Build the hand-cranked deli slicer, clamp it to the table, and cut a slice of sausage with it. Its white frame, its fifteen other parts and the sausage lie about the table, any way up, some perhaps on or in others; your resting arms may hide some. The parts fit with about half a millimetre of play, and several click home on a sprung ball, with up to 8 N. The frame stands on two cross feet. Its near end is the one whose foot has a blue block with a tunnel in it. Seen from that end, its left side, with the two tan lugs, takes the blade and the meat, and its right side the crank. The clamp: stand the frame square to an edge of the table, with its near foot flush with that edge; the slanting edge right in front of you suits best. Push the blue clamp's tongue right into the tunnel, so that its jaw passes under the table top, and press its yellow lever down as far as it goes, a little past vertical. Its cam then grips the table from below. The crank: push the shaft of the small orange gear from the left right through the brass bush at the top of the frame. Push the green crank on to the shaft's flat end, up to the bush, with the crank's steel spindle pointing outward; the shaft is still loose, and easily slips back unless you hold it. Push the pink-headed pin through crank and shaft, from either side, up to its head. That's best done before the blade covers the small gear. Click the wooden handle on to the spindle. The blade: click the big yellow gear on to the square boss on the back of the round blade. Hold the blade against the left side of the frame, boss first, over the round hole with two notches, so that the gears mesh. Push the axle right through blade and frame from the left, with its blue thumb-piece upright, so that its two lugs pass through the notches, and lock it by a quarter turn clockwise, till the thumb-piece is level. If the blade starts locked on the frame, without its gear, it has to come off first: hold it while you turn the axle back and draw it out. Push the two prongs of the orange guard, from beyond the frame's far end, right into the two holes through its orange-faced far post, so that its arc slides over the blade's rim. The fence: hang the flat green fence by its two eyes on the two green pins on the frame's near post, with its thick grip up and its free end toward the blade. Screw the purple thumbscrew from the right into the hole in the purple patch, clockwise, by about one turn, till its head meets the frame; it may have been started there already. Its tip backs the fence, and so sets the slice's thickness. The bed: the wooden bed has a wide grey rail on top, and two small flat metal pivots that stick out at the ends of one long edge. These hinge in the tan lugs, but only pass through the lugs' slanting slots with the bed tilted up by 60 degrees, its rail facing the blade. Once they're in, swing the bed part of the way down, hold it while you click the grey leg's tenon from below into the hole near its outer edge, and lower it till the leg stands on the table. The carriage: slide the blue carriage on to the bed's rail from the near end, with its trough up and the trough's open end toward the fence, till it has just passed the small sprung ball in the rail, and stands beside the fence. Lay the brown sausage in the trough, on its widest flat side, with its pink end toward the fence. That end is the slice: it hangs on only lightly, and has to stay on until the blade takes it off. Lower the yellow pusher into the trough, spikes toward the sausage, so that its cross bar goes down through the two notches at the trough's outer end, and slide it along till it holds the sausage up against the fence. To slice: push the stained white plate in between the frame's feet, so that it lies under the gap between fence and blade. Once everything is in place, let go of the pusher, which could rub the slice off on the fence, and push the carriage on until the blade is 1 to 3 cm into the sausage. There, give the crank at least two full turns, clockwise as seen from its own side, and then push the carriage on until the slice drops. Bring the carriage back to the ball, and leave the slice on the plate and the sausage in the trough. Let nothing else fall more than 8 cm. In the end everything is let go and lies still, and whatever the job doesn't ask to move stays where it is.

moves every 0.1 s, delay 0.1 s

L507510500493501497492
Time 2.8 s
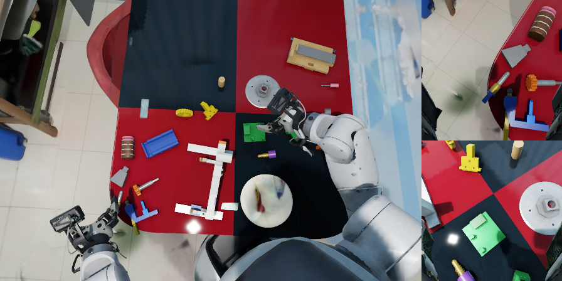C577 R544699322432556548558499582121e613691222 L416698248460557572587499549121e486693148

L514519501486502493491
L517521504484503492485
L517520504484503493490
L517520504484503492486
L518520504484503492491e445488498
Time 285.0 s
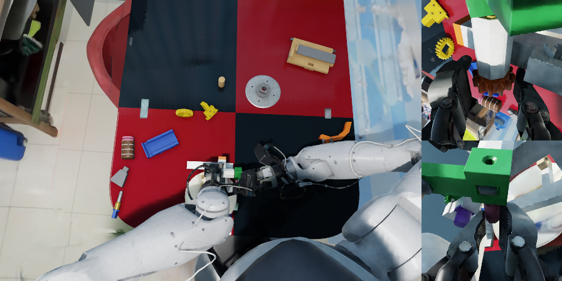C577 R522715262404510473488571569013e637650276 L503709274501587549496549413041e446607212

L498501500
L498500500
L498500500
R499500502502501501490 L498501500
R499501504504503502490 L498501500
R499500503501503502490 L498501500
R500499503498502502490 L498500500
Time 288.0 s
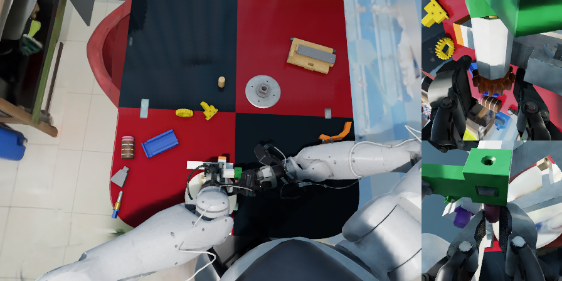C577 R522715262404510473488571569013e637650275 L503709274501587549496549413041e446607212

R500495509 L498500500
R500500500500500500490 L498501500
L498501500
L498501500
L498501500
L498501500
R499500502501502502490 L498501500
R497499503502504504490 L498501500
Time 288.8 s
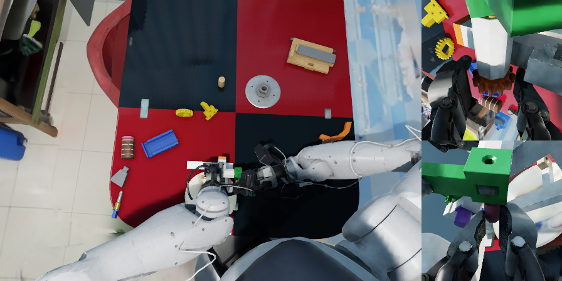C577 R522715263404509473487571570013e637650275 L503709274501587549496549413041e446607212

R498499502499503503490 L498501500
R499498501496501500490 L498501500
R500499502497499498490 L498501500
R501499503499497497490 L498501500
R501500504502497497490 L498501500
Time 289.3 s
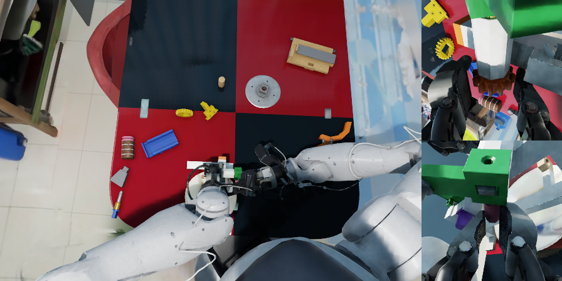C577 R522714262404508473487573567013e637651275 L503709274501587549496549413041e446607212

R501501504504498498490 L498501500
R501500504505500499490 L498501500
R501500504506501500490 L498501500
R500499504504502502490 L498501500
R499498503502503503490 L498501500
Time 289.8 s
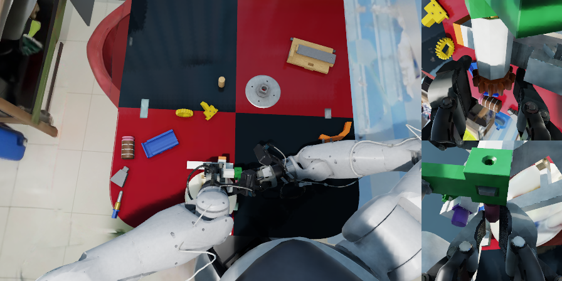C577 R522715263404511473488568572013e637650276 L503709274501587549496550413041e446607212

R499498502498502502490 L497501500
R500498502496500500490 L497501500
R499498503 L497501500
R499499503 L497501500
R499499503 L497501500
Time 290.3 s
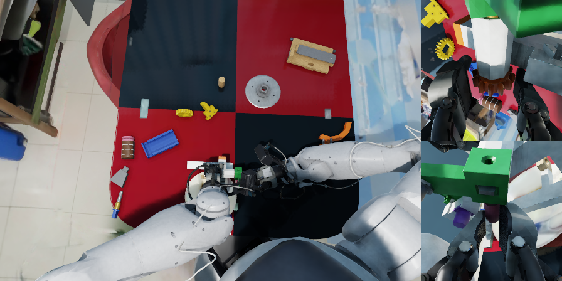C577 R522715263404509473487571570013e637650275 L503709274501587550496550413041e446607212

R499499503 L497501500
R499499503 L497501500
R499499503 L497501500
R499499503 L497501500
R499499503 L497501500
R499499503 L497501500
R499499503 L497501500
R499497505 L497501500
R500495507 L497501500
R499495507 L497501500
R500500500500500500490 L497501500
L497501500
L497501500
L497501500
L497501500
R500500501500505502507 L497501500
R500500501499509504500 L497501500
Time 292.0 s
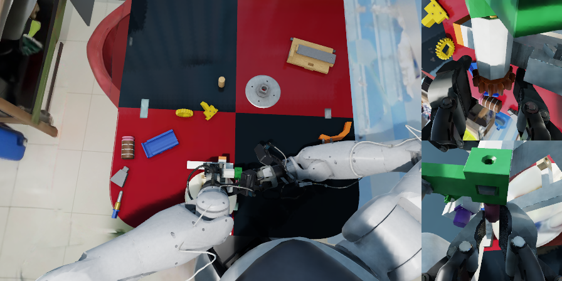C577 R522715263404509475488570570013e637651275 L503709274501587550496550413041e446607212

R500499500498511505500 L497501500
R500500500498512506500 L497501500
R500500499498512506500 L497501500
R500501499499511505500 L497501500
R501502498499511505500 L497501500
